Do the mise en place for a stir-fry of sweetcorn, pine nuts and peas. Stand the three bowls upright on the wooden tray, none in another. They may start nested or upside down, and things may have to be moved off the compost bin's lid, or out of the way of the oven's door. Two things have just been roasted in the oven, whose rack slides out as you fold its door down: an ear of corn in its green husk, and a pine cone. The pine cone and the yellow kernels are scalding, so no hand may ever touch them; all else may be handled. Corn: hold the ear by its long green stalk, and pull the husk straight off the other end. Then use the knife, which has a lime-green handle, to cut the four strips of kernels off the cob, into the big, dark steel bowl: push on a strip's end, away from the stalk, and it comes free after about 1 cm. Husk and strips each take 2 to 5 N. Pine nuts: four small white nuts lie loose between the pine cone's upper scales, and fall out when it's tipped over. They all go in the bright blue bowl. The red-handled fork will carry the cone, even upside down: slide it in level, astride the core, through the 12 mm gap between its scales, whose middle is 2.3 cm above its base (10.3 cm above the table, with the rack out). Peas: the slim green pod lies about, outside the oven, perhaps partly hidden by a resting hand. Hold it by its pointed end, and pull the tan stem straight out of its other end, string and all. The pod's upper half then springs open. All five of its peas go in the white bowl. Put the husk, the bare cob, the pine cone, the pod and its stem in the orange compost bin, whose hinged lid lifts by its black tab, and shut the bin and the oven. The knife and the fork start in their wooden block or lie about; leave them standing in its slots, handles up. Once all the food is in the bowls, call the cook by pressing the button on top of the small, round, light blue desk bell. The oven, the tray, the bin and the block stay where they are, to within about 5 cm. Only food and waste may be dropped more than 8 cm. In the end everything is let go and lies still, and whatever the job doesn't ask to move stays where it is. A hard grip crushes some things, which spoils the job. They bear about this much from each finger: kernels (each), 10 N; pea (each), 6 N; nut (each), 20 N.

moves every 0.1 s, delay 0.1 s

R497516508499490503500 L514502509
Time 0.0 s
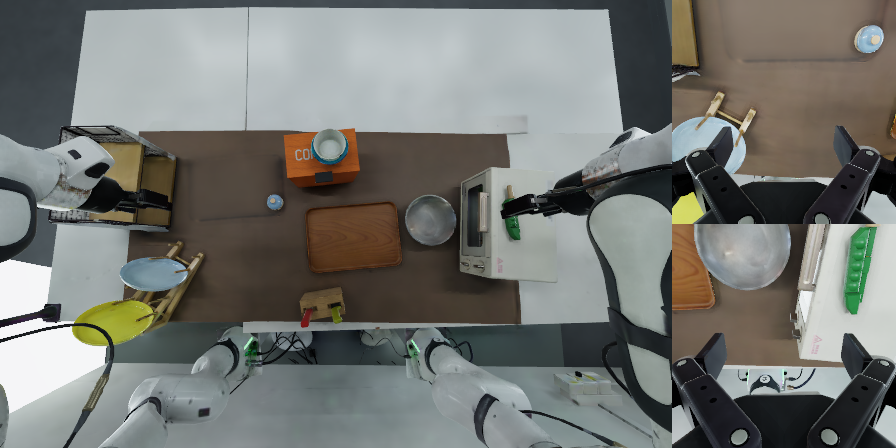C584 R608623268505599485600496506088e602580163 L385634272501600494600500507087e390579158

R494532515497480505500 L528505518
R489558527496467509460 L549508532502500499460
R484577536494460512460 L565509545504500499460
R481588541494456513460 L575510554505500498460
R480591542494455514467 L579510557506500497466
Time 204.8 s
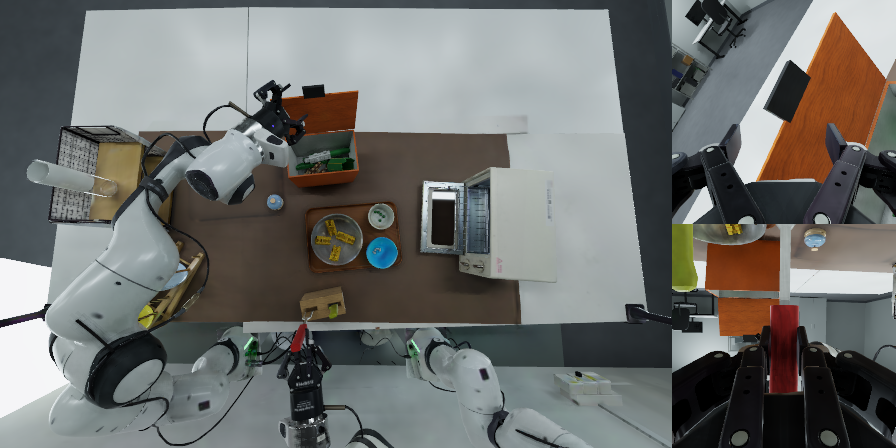C584 R477645195484539591402501482022e600577144 L475634348544542579548564440076e394603200

R501498502 L499500498
R501499501 L498500498
L497500499
L497500499
L498500499
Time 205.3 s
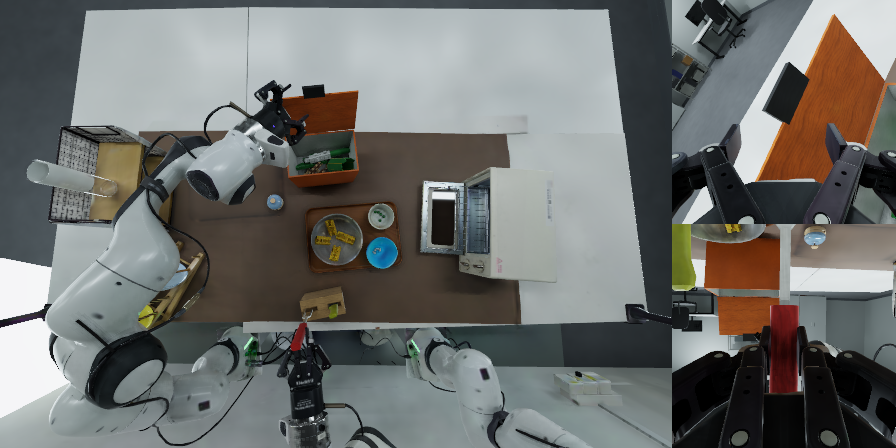C584 R477645195484538591402501482022e600577144 L475634348544542579548564440076e394603200

L498500499
L499501498
L499502498
L500502498
L500503498
L500502498
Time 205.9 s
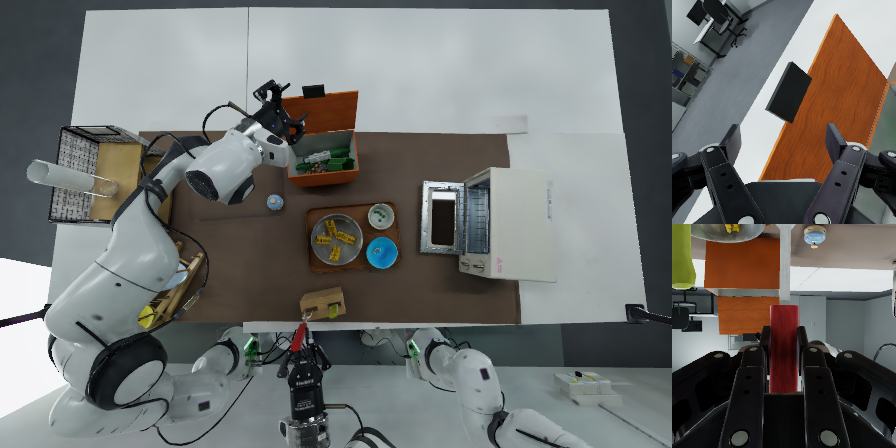C584 R477644195484538591402500482022e600577144 L475634348543542580548564440076e395603200

L500502499
L499501499
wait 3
R500503499
R501506499
R501507500
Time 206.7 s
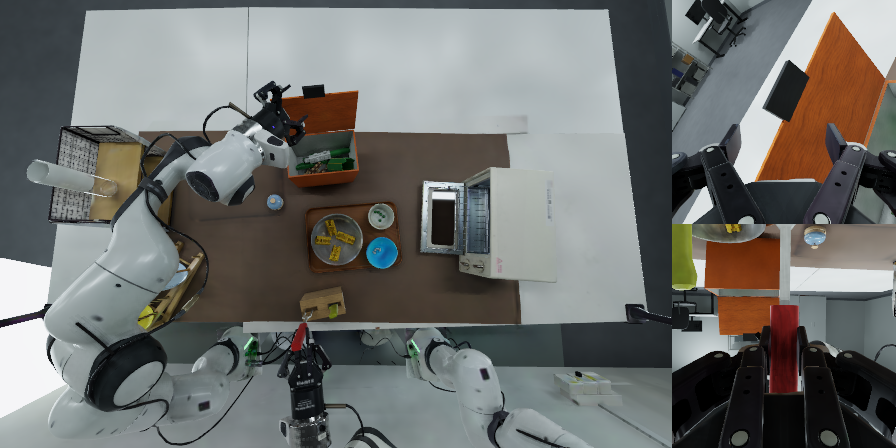C584 R478645195484538591402501482022e601577144 L474634347543543580548564440076e395602200

R500509500
R500510500
R499509501
R499510501
R498510502
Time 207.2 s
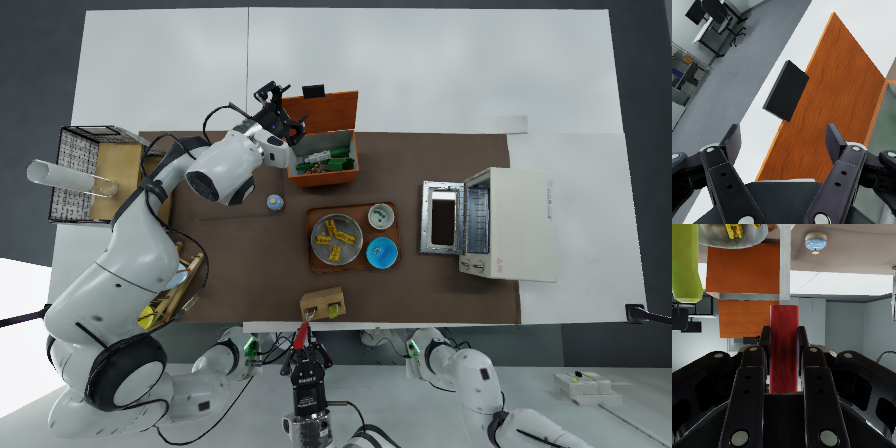C584 R479647195484539591402501482022e601577144 L474634347543543580548564440076e395602200

R497510502
R497510502
R496511503
R495511503500500500490
R495512503
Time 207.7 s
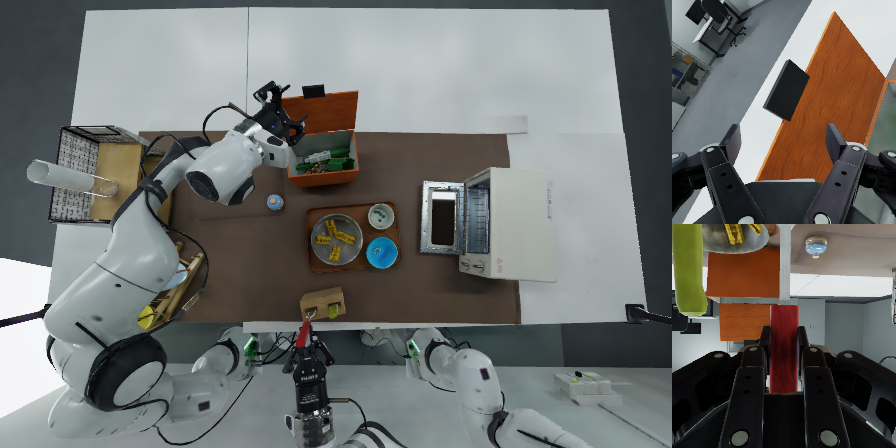C584 R479650195483539590402501481022e600577144 L474634347543543580548564440076e395602200

R495513503
R494513503
R494513502
R493514502
R493513502
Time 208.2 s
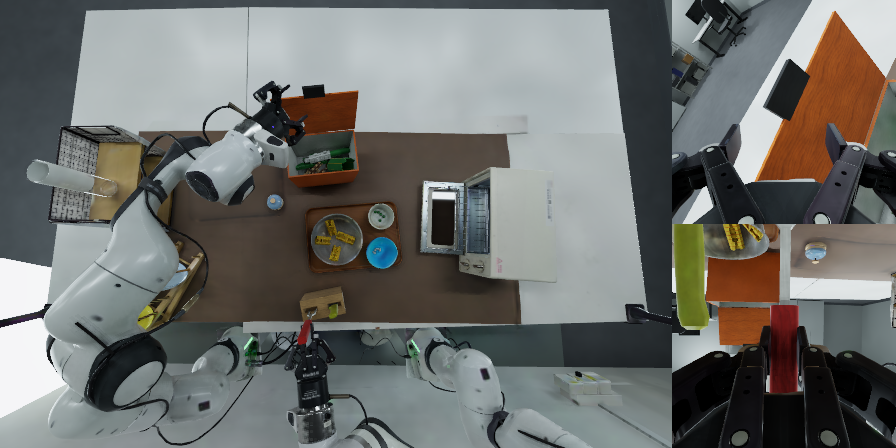C584 R480653195483540590402501481022e600577144 L474634347543543580548564440076e394602200

R493514503
R493514503
R494513503
R494513503
R494513503
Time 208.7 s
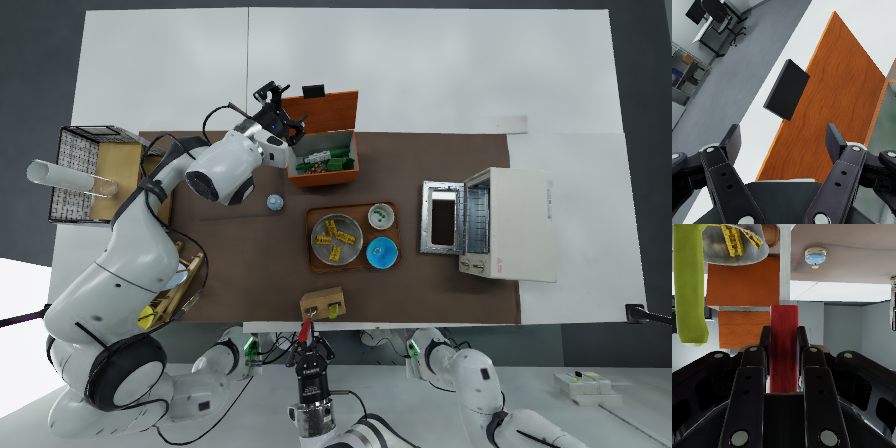C584 R480657195483540590402501481022e598577144 L474634347543543580548564440076e394602200

R493512503
R493513503
R493513502
R493513502
R494513502
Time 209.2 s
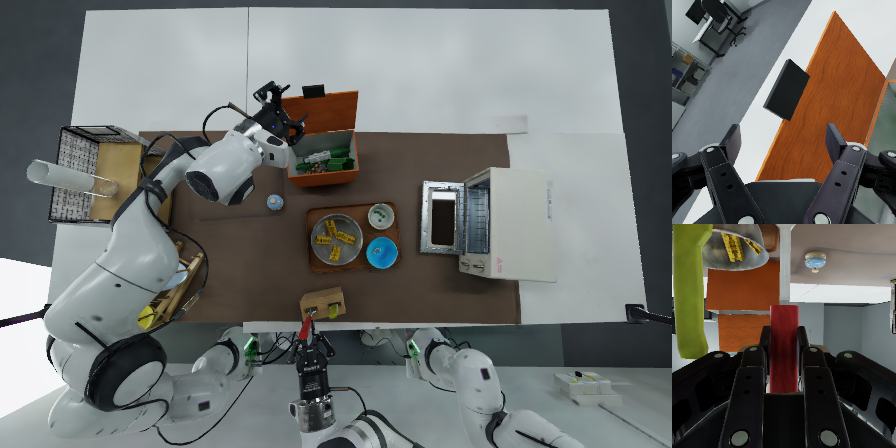C584 R480660195483540590402501481022e597577144 L474634347543543580548564440076e394602200

R494514503
R494513503
R494513503
R493513503
R493513503
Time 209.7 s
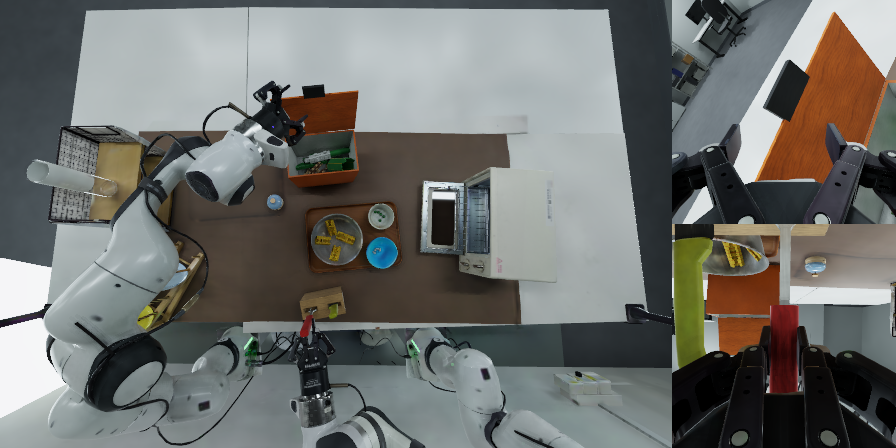C584 R480663195483540590402501481022e595578144 L474634347543543580548564440076e394602200

R493513503
R494514503
R494513503
R494513503
R494514503
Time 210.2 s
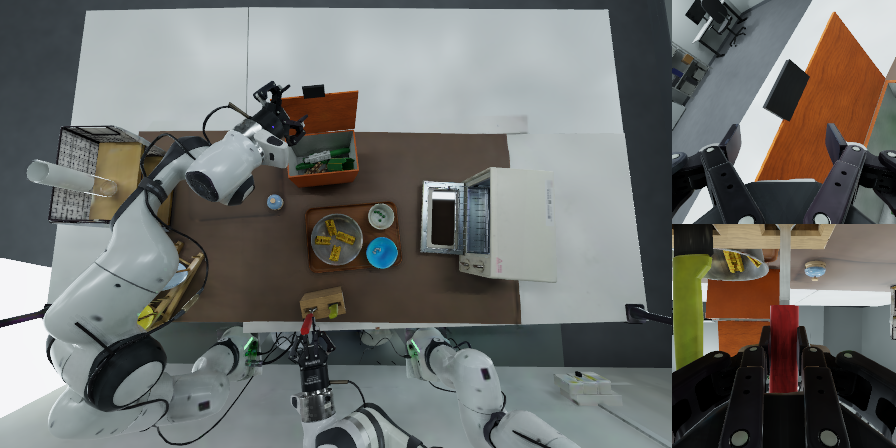C584 R479666195483540590402501481022e593578143 L474634347543543580548564440076e394602200

R494513503
R494514503
R493514503
R493513502
R493513503
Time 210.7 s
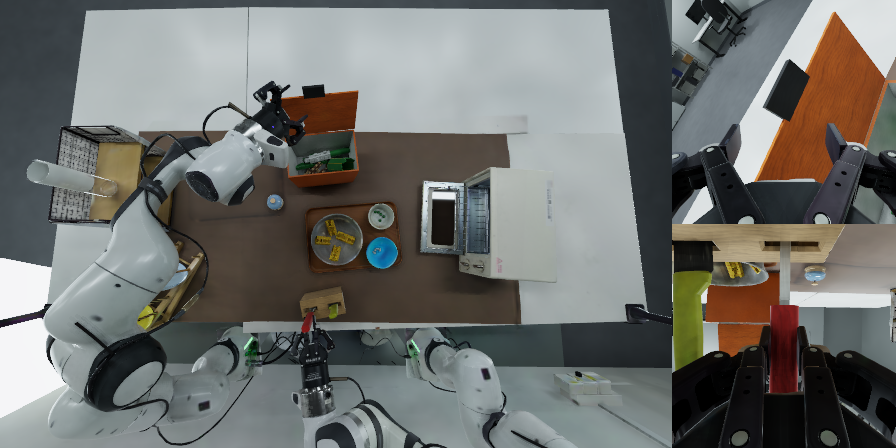C584 R479670195483540590402501481022e591578143 L474634347543543580548564440076e394602200

R494514503
R494513503
R494514503
R494514503
R494513503
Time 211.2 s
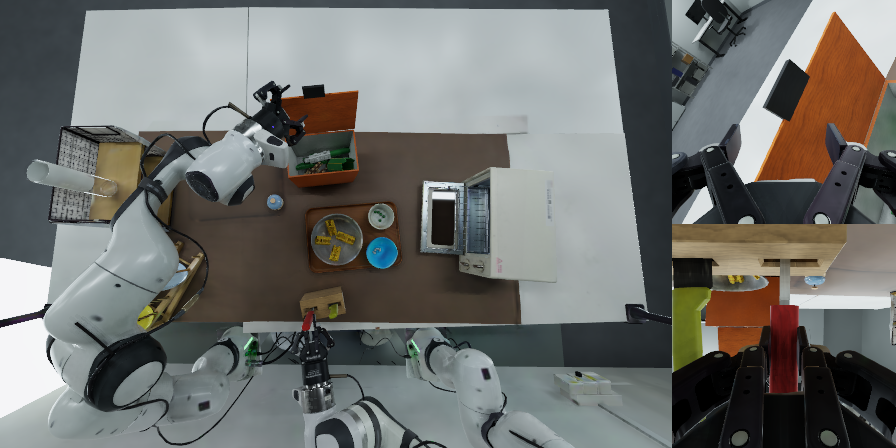C584 R479673195483540590402501481022e589578143 L474634347543543580548564440076e394602200

R494511503
R494508503
R494506503501501500524
R494505503501501500524
R494504503501501500524
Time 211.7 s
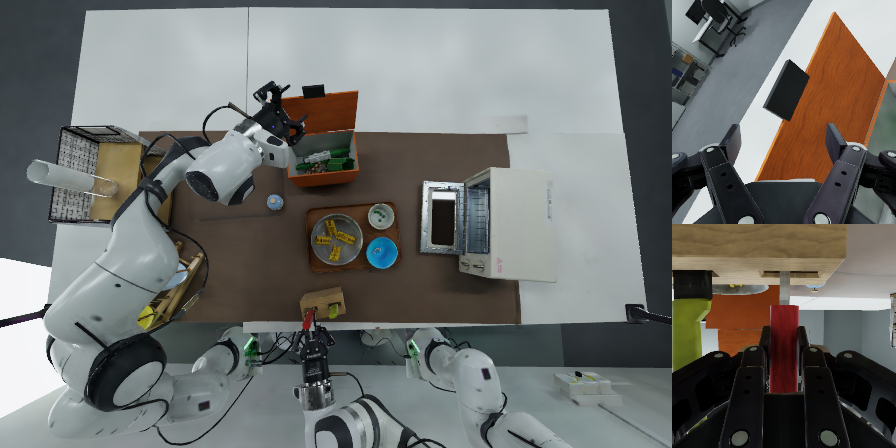C584 R479675195483540590402501481028e587579143 L474634347543543580548564440076e394602200

R494504503501501500518
R494503502501501500505
R494501501
R496499500
R498498500
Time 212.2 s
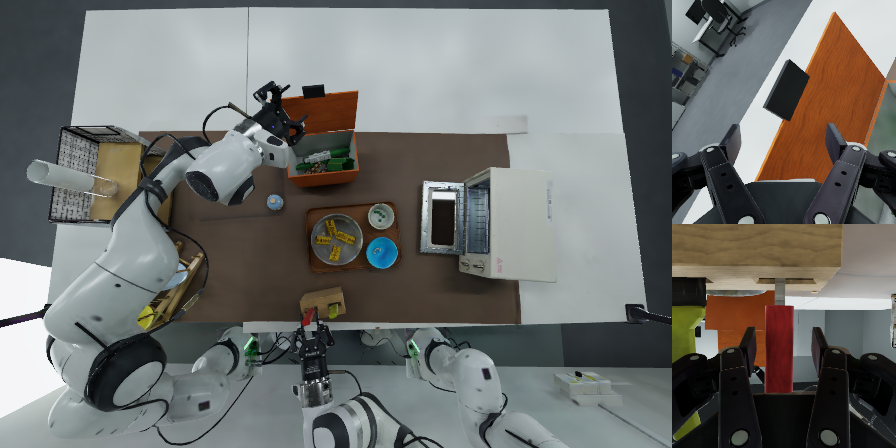C584 R478676195484539590402502482046e585579142 L474634347543543580548564440076e394602200

R500498500
R502498500
R503498500
R503498500
R502499500
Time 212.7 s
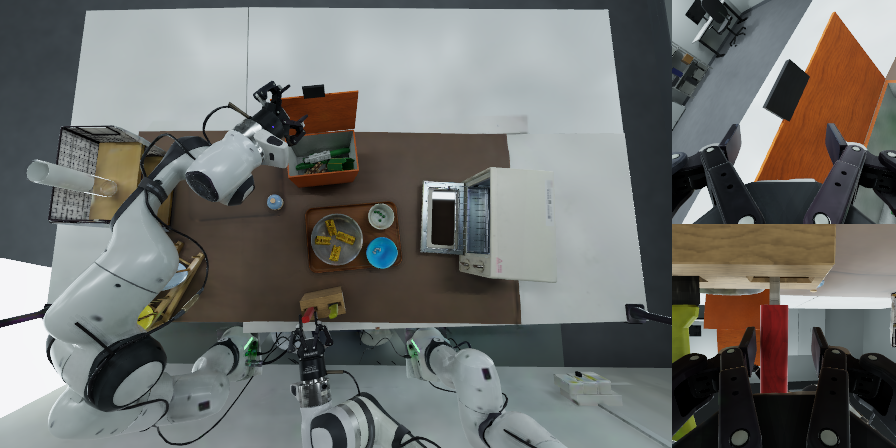C584 R477676195484539591402502482046e584579142 L474634347543543580548564440076e394602200

R502499500
R502499500
R502499500
R502499499
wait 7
R502500500
R502501500
R502502500
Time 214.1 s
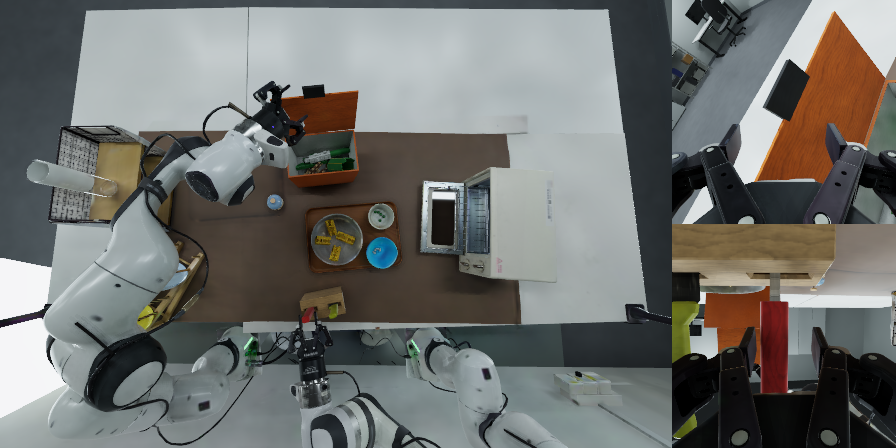C584 R477675195484539591402501482046e584579142 L474634347543543579548564440076e394602200

R502502500
R502501500
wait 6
R501495491
R503488482
R506481475500501500500 L505504507
R508476472500501500500 L510509514
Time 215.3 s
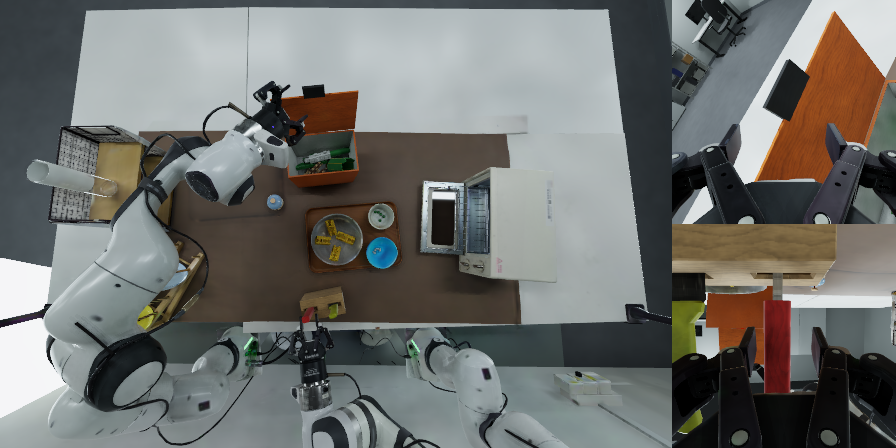C584 R478674193484539591402501482046e586579142 L474634347543543579548564440076e395603200

R514471476499504502500 L514512521
R519468481498508503500 L518513528
R534460497495517507500 L518513532
R546452510493524510500 L518513534
R555445522492531514500 L513508527
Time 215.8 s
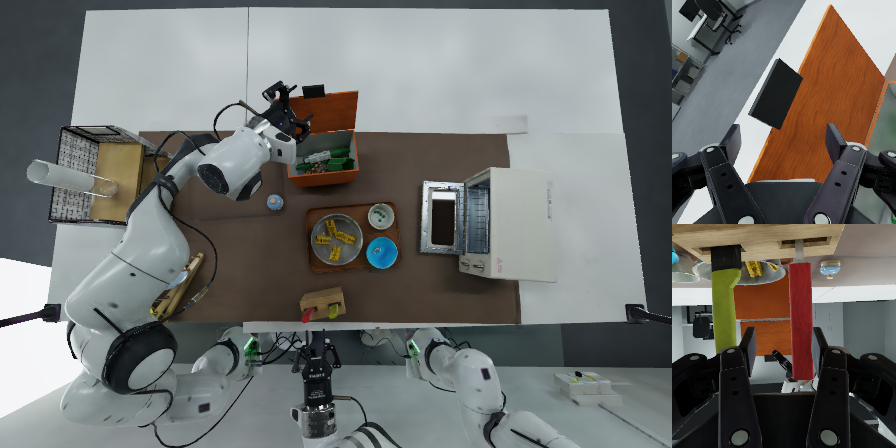C584 R486663187493540591400496494046e595578141 L478639351543545578547563438076e397607204

R559443530492535517500 L509503521503499499500
R563448539493538520510 L504498515503499500500
R564456545494540521510 L501495511
R564467551496542522510 L503496498
R564475555498543523500 L505499487
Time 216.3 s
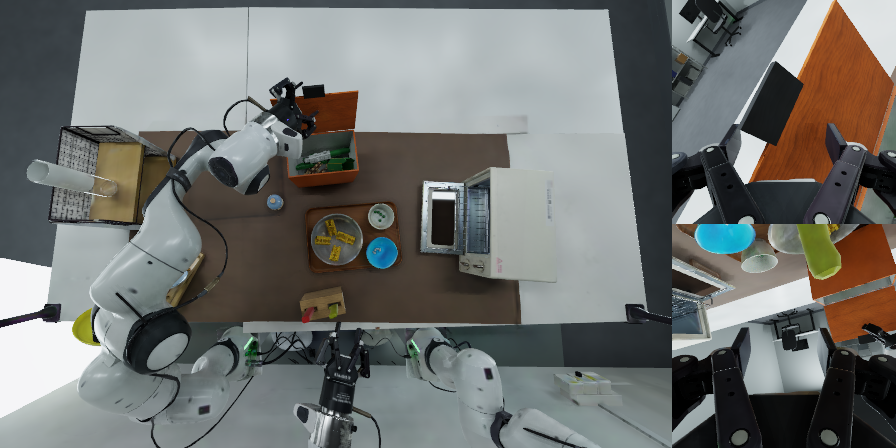C584 R512643200524549584411477539055e610578143 L481642356544544578548563438076e400613208

R563484559501543523500 L506500475502499500492
R562490561503543523500 L504499465501499499492
R560498563505543522500 L501499458500499499484
R559503564507543521500 L500503452499500500491
R556510566510544520500 L500506449499500501492
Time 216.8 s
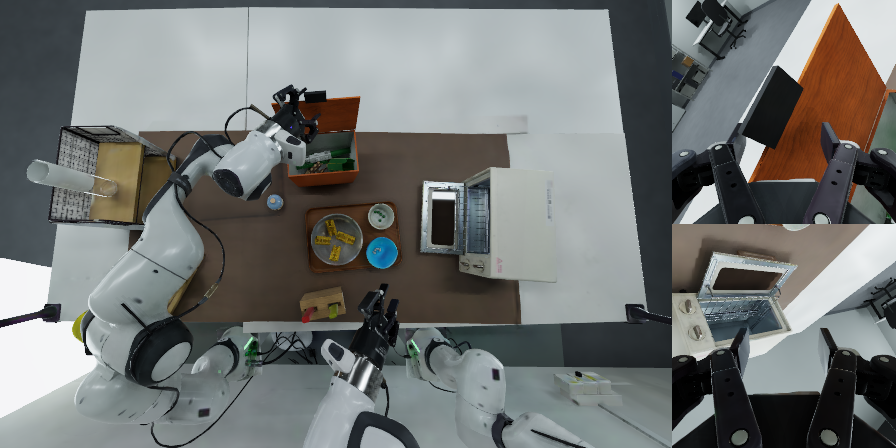C584 R538638224550558564453456576056e615578142 L483641350544541580548564440064e402608204

R552516568512544519500 L500509448
R545526572515544517500 L499512449499499502490
R540533575516544515500 L497513451500499503490
R535540577518544512500 L496513455501498505490
R532544578518544510500 L495512457501498506500
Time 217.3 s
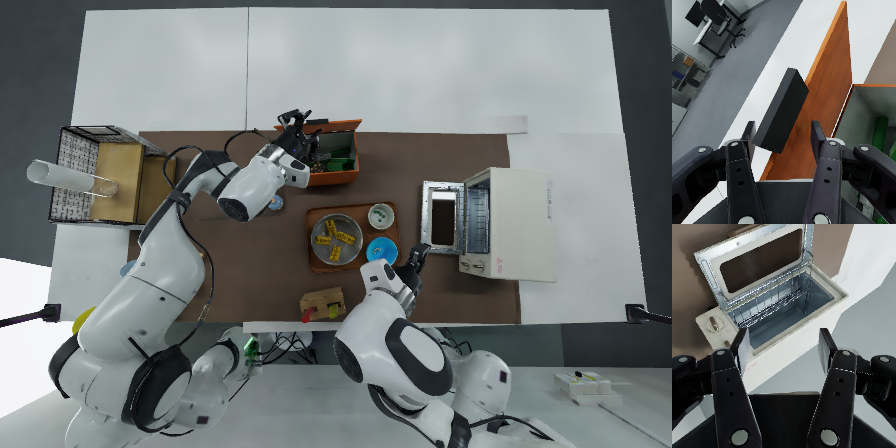C584 R562644247565564542509439579056e609578146 L485643337542542580546566441050e408599193

R529549579519542508500 L496510464502497510500
R527552580519541506500 L498509469502497513500
R523557579519539504500 L500509474503496514500
R521560579519538502500 L501510477502495515500
R517565578518535499500 L501518475502495517500
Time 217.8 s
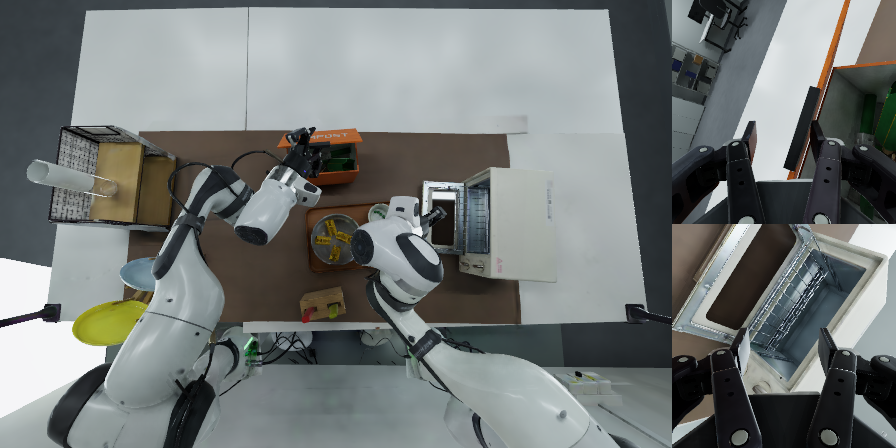C584 R578665273573566517554429546056e586583164 L486646326531545584533578447050e422594178

R514568578518534497500 L502525474502494520500
R512570577517531495500 L502536470501494522500
R511571577517530495500 L502542467501494524500
R508561568515524495500 L500543471501495520500
R505550559513520495500 L496542477501496516500
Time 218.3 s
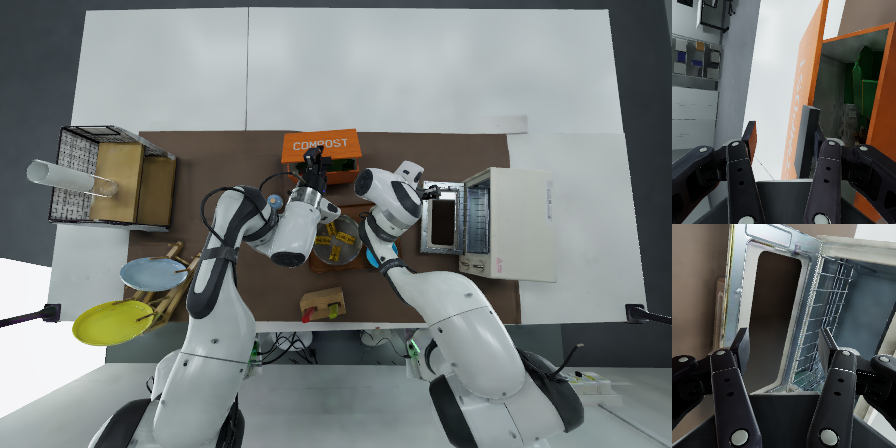C584 R585688293576565500564424512056e569598186 L490654317515549586515585449050e435595167

R500530542509513495500 L491541485501497511500
R496513527506508496500 L487541490500497508500
R493502517505504497500 L486541494500497504500
R492498510504502498500 L487540496500498502500
R494498507503502498500 L488533490
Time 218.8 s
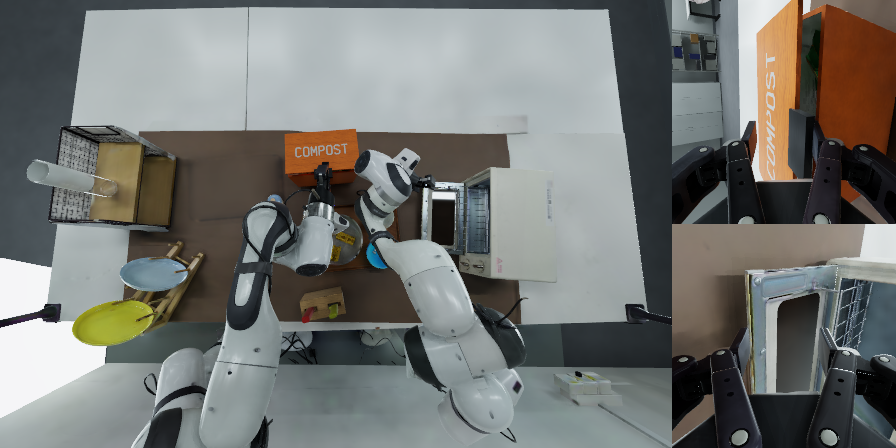C584 R587698304578563494563422499056e563614199 L492668311507551586505586449050e444601161

R495500506503502498500 L488527483
R497502505502501498500 L487517471
R498503505 L487510462
R499503503 L488507468
R500502502 L487507477
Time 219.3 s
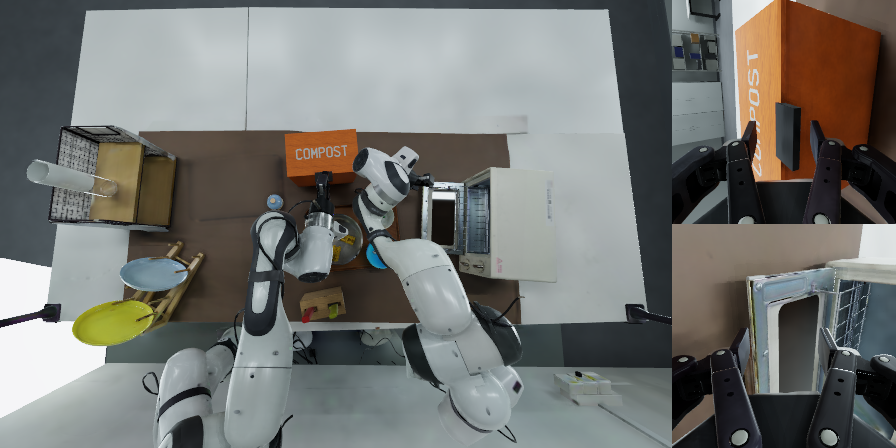C584 R586698305578562495562422496056e563615200 L492673305506550587504586450050e450605156

L487509488
L485509494
R500498499 L486509496
R500498499 L488509496
R500499498 L490508496
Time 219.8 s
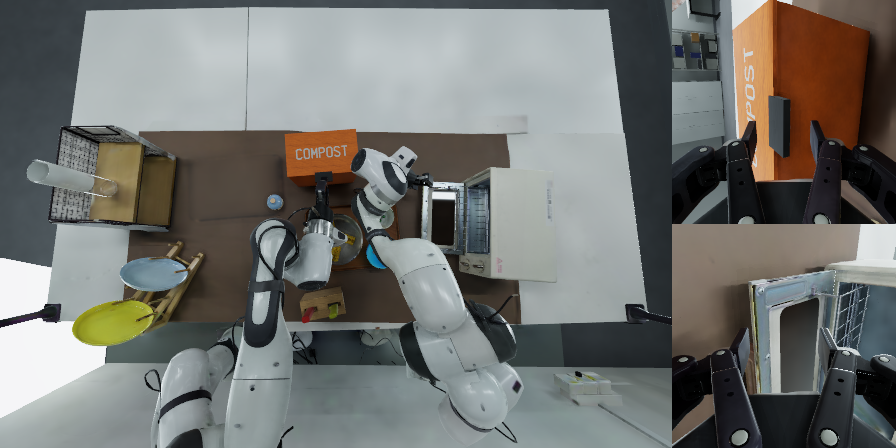C584 R585698306579561495561421496056e562617200 L490674302506550586505586450050e450604152

L495505497
L498503498
hold
hold
hold
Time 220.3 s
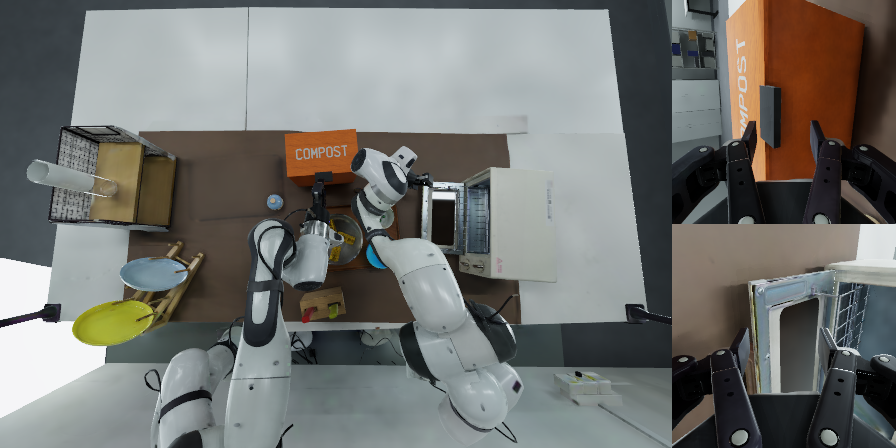C584 R585698306579561495561421496056e562617200 L488676300506550586506586449050e450604151

hold
hold
hold
hold
R501501498
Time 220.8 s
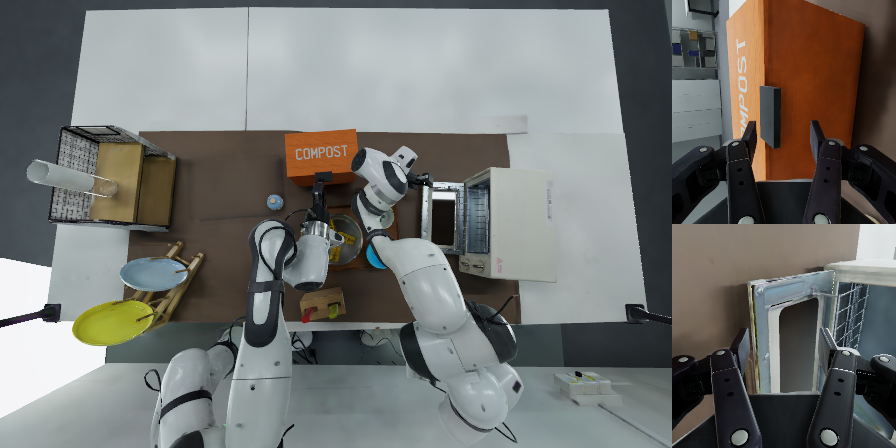C584 R585698306579561495561421496056e562617200 L488676301506550586506586449050e451604151

hold
hold
hold
hold
hold
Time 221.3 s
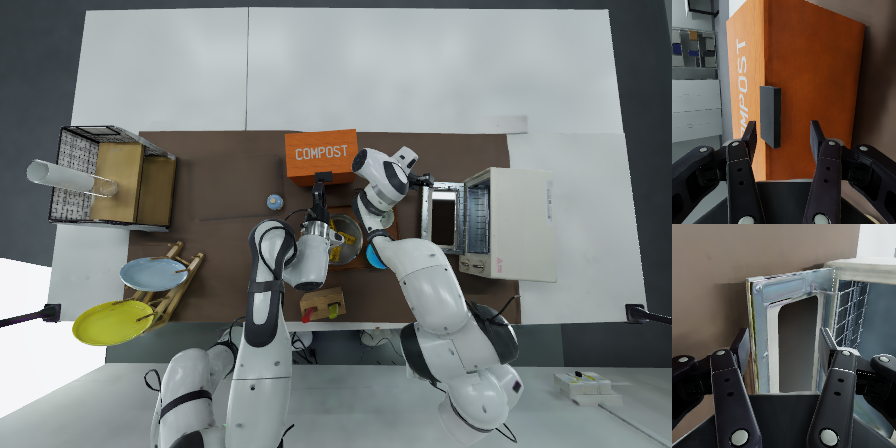C584 R586698305579561494561421496056e562616200 L488676301506550586506586449050e449603151

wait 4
R501508502 L497485494498498500500
R502515502 L493471488496496500500
R503522501 L479475486488489500500
R504527501 L466485483480483499500
R505529503 L449508482469478496460
R505530504 L440524482462474492460
R504523505502502499500 L432534484459472487460
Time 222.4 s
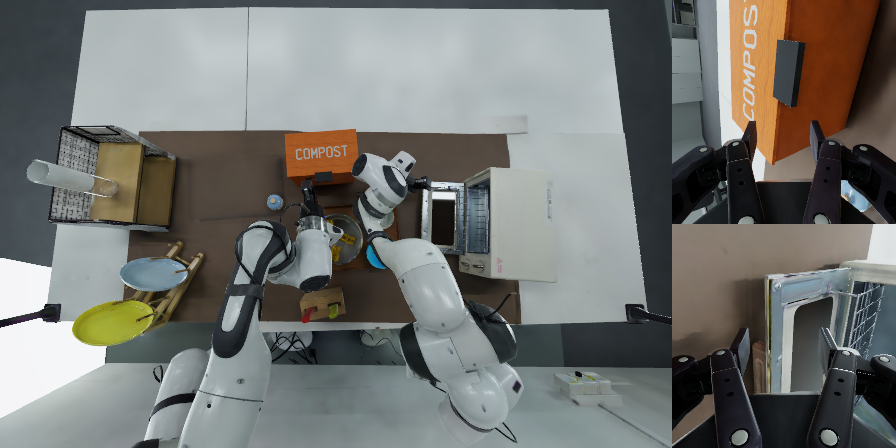C584 R586704304578562495562422499056e562617200 L476672299486562577518578441043e437593154

R503516505503503499500 L429536486460471484464
R508510505503503500500 L431537486462471481479
R513506505503502500500 L436537485464470479490
R519506505503502500500 L442536486466471477500
R523505503502502500500 L446534487469471475500
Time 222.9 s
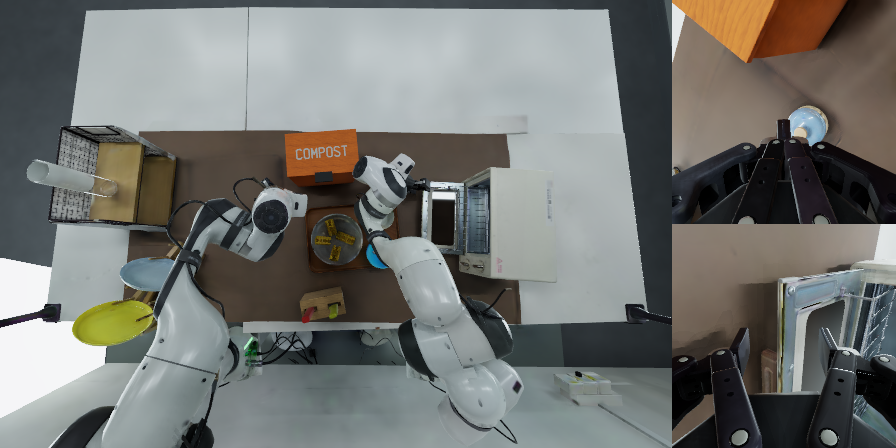C584 R588708304578562495562421499056e562618201 L444687296479592532560538430000e422589168

R525502502 L459529491475476477500
R525500501 L470525494480481480500
R519498502 L492516496487490486500
R513497502 L509509497492496491500
R509488503502500496500 L520503498495501494500
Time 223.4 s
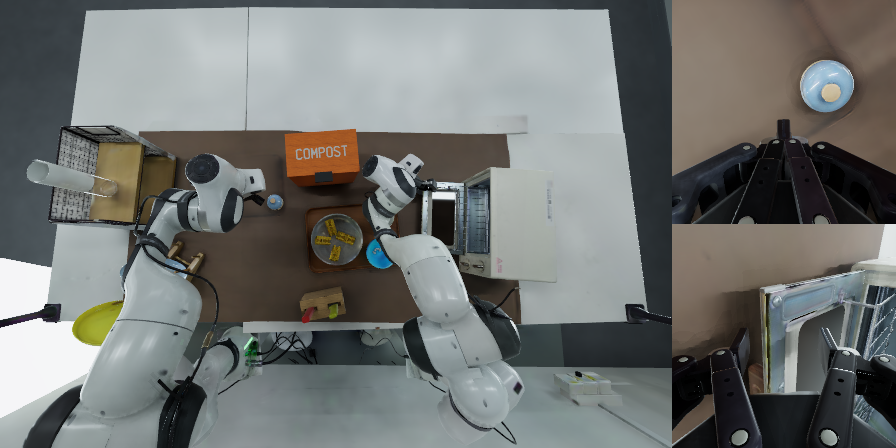C584 R594710304577563493563422497056e564617202 L423696294495600503585506447000e417591178

R508481503502499494500 L523500497497503494500
R508471504502499492500 L520499497497503495500
R509464502501500490500 L517499497497502495500
R509457501501500488500 L513499498498502496500
R511452501500500486500 L508500500499502497500
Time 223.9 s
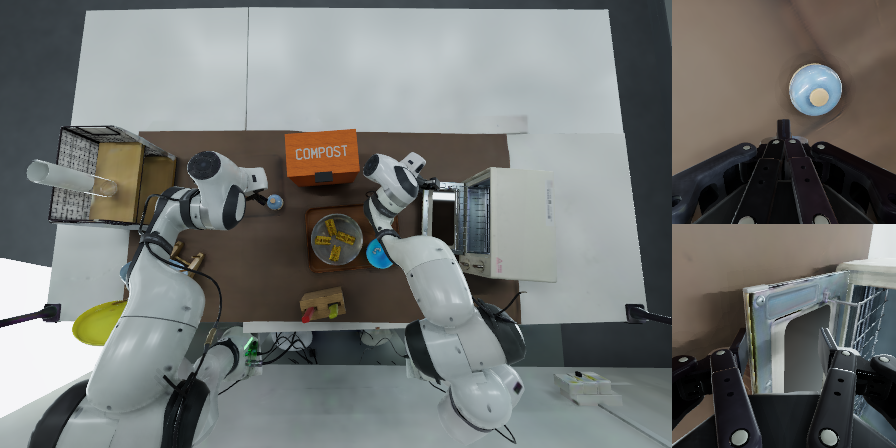C584 R595705304579561494561421497056e565615201 L427697293498600501585502447000e418592179

R515448502500500485500 L503501500
R518448502500500484500
R524449503499500486500
R529451503499500487500
R533453503499500490500
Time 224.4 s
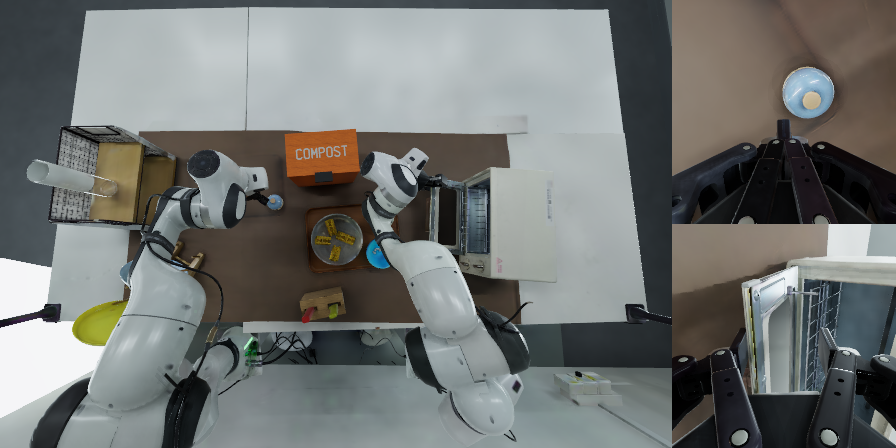C584 R598691303585553494553415497056e564612198 L428697293500600500584500446000e418593180

R535455502500500492500
R537459501500500493500
R539462499500500494500
R541466498499499495500
R543469498499499496500
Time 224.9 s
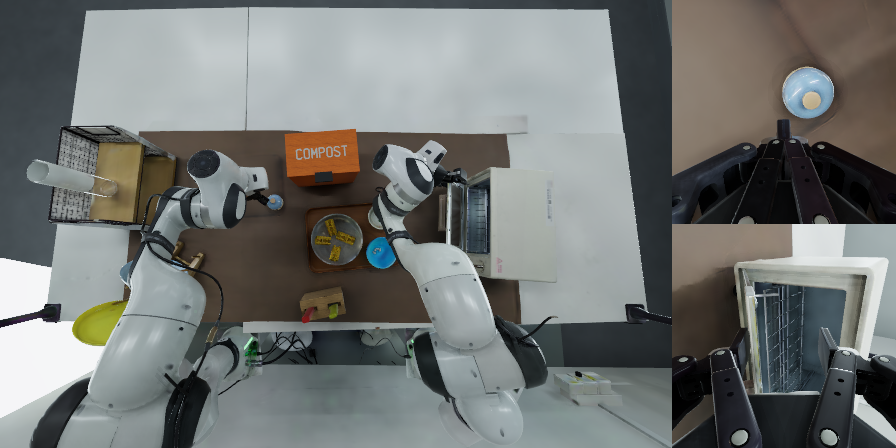C584 R608679304587549494549413496056e567608196 L428697293500600500584500446000e418593180

R543474499500499496500
R542477500500499497500
R530484501500498497500
R519489503500498497500
R510492504500498496500
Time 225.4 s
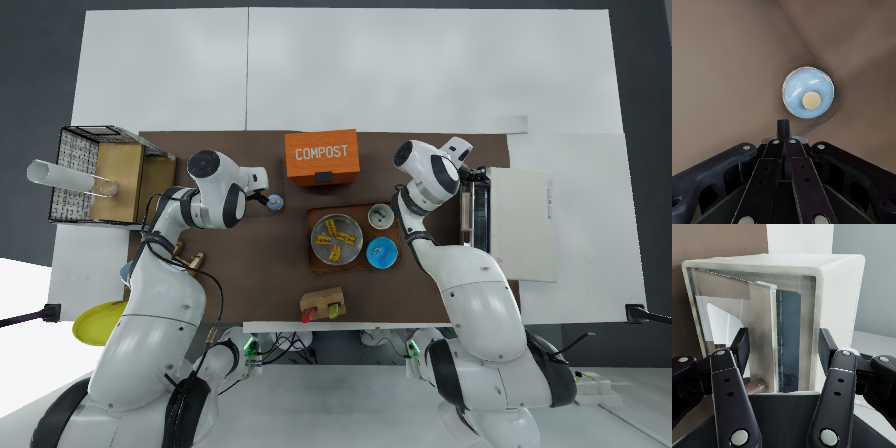C584 R620672302587548492548413496056e572603194 L428697293500600500584500446000e418593180

R505493505500498496500
R505493506500498496500
R505492506500498496500
R504494506500498497500
R502496504
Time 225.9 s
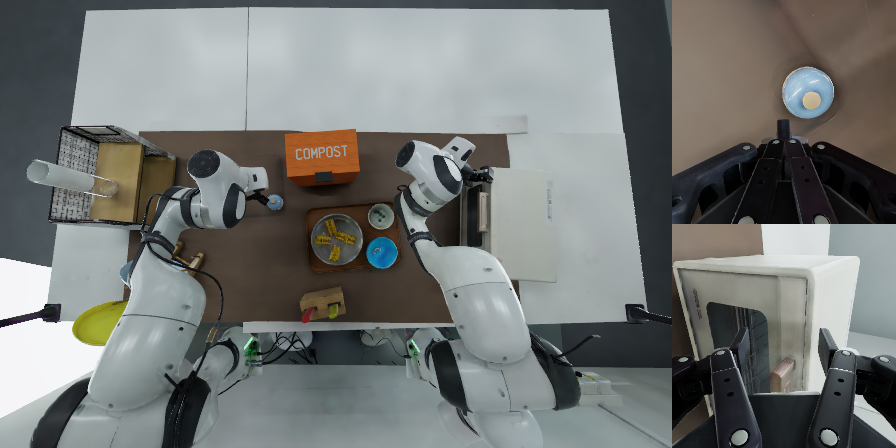C584 R622671302588547493547412497056e573602193 L428697293500600500584500446000e418593180

R501498503
R501499502
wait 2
R486493502
R472486503
R464480504
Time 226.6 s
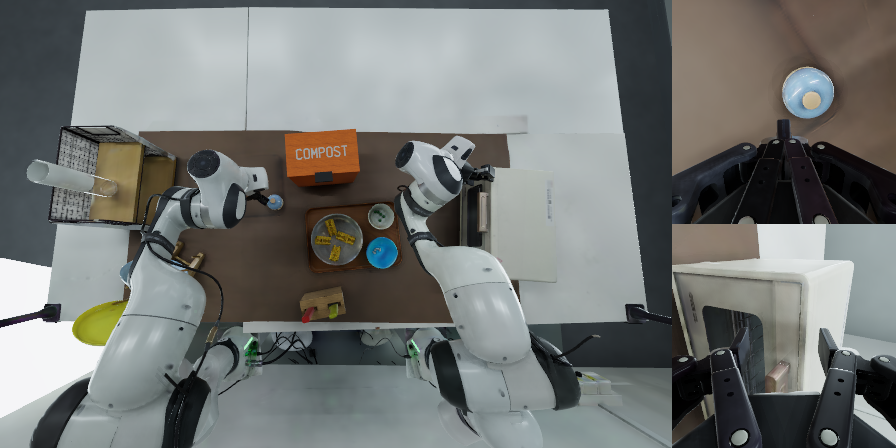C584 R621670303589546494546411498056e573602193 L428697293500600500584500446000e418593180

R460475503
R480476503500502505500
R502478503500502509500
R531476503500503515500
R551472502501503521500
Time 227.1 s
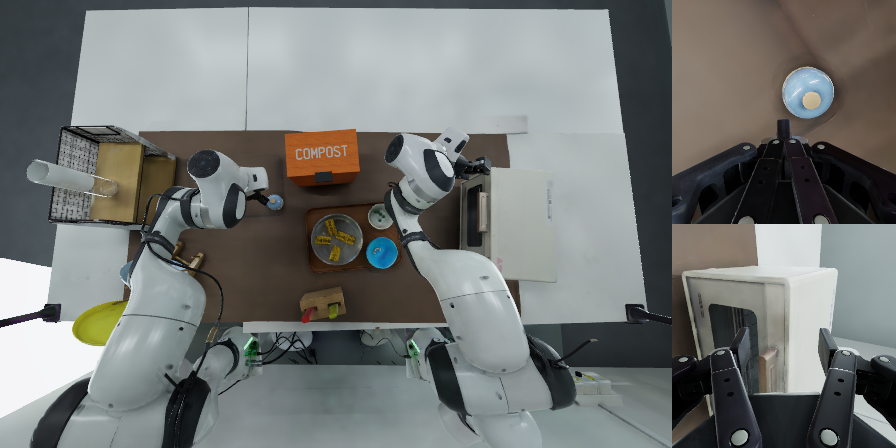C584 R614661306588547497547412498056e573601192 L428697293500600500584500446000e418593180

R562468504502503525500
R564466504502502527500
R551472503502502524500
R537479504502501520500
R514491504501501513500
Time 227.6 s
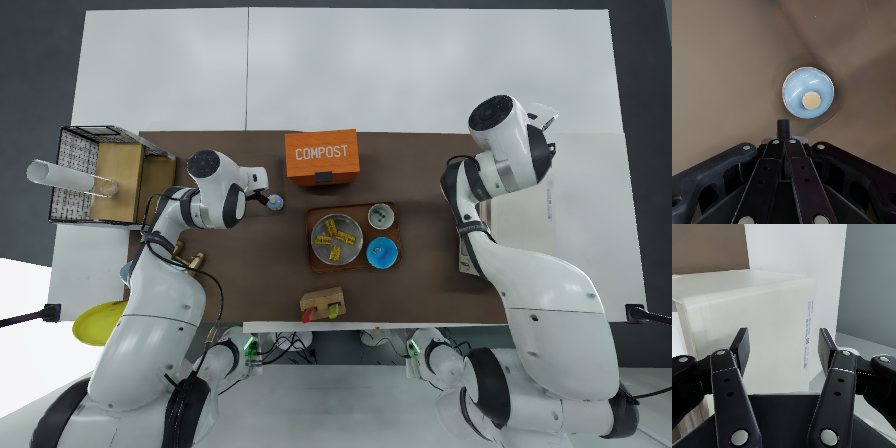C584 R639648307574567495567426496056e586595191 L428697293500600500584500446000e418593180

R498500504501501508500
R488506504501501506500
R486507504500501505500
R489507503500501505500
R491506503500501504500
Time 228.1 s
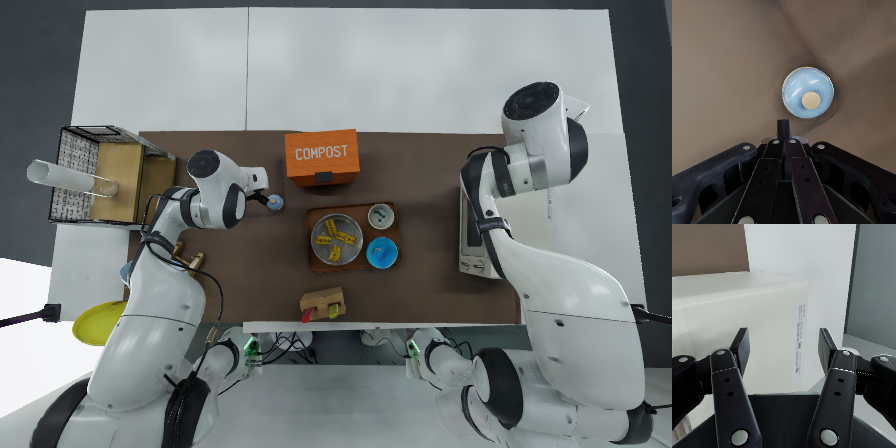C584 R642645308570572496571430496056e589594190 L428697293500600500584500446000e418593180

R494504502500501503500
R497502502
hold
hold
hold
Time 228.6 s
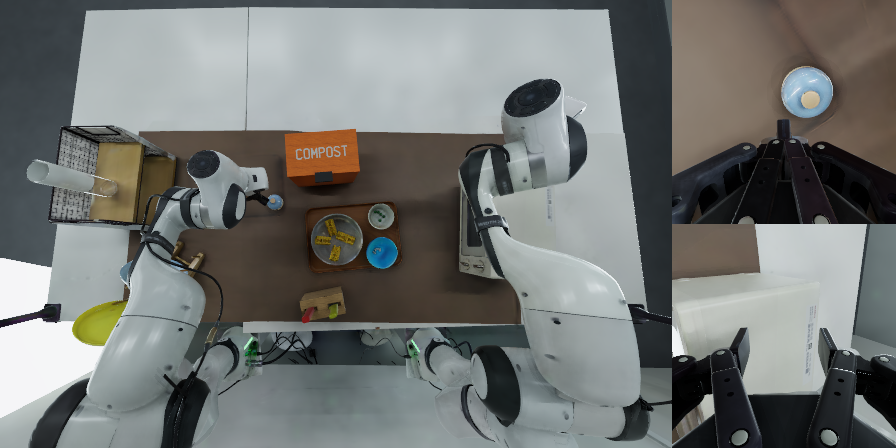C584 R640647308567574496574433495056e589595191 L428697293500600500584500446000e418592180

hold
hold
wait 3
L502500500
L505501500
L508501500
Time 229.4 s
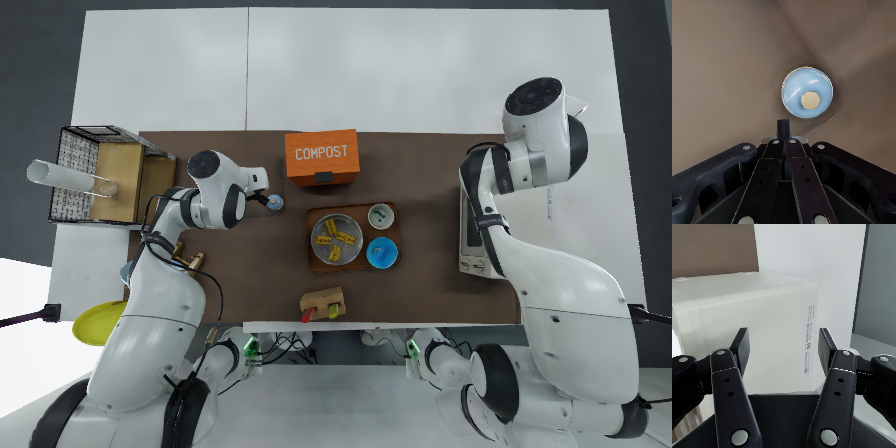C584 R641646308567574495574432495056e589595192 L429697293500600500584500446000e418592179

L510502500
L510503500
L510503501
L510504501
L510504502
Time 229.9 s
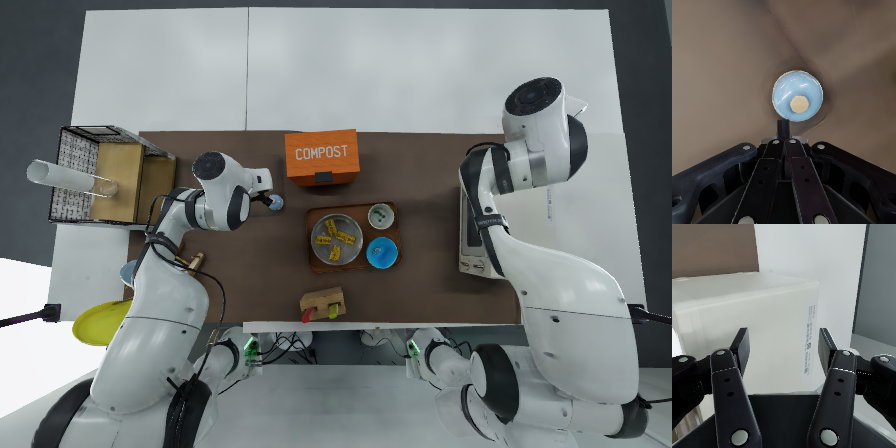C584 R641647308567574495574432495056e589595192 L432697292500600500584500446000e419593179

L511504502
L510504503
L509506503
L507508504
L506511504
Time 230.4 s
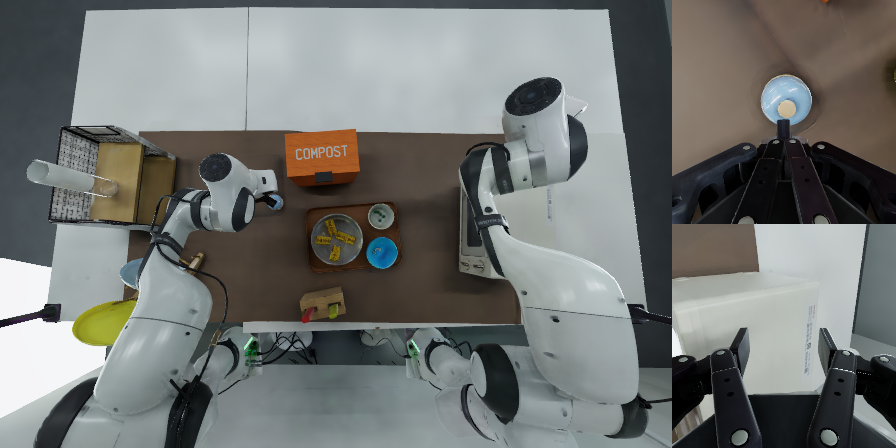C584 R641647308567574495574432495056e589595192 L435698291501600500584499446000e419593179

L505513505
L504513505
L503514506
L502515506
L501516506
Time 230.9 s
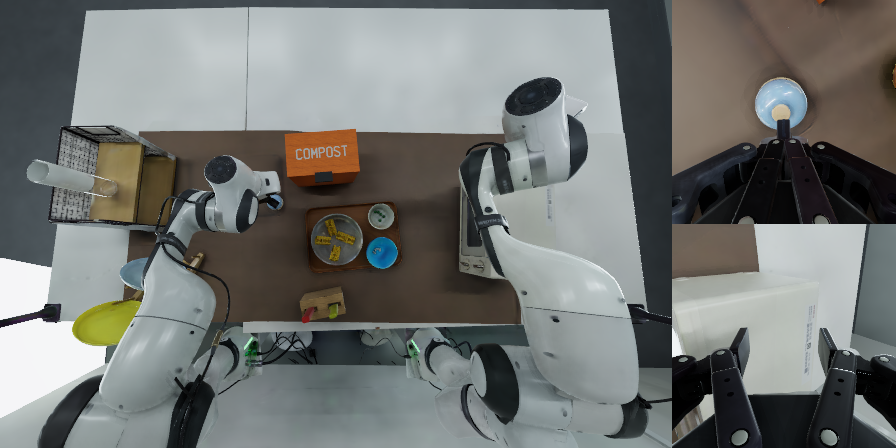C584 R641647308567574495574432495056e589595192 L437700291500600500584500446000e420593179

L501514506
L501514506
L501515506
L501515506
L501516506
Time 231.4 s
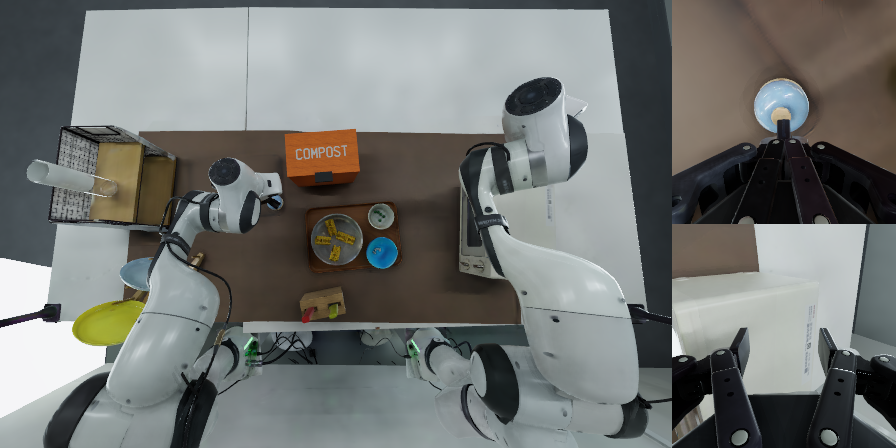C584 R641647308567574495574432495056e589595192 L437702291499600501584501446000e421594180

L501517506
L501517507
L501517507
L501517507
L501517507
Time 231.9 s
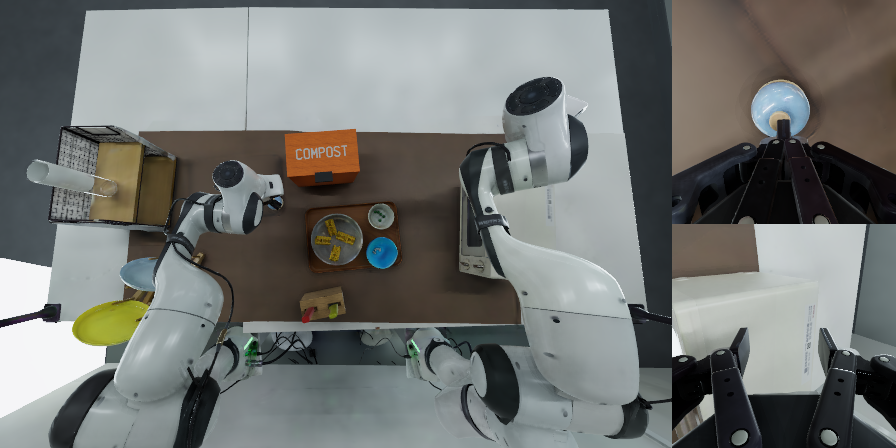C584 R640646308567574495574432495056e589595192 L437705291499600501584501446000e422595180

L501517507
L501519507
L500500500500500500500
hold
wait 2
L500487500
